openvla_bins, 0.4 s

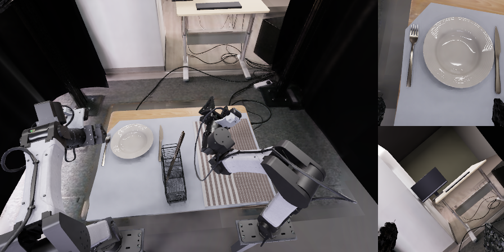R 113 -84 725, 22 -88 42, 76 43 50, 75. L -357 39 701, 4 3 100, 98 -19 -3, 93. Camera 815, -1 -63 -78

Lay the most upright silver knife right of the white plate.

128 128 128 128 128 128 213 128 128 128 128 128 129 254
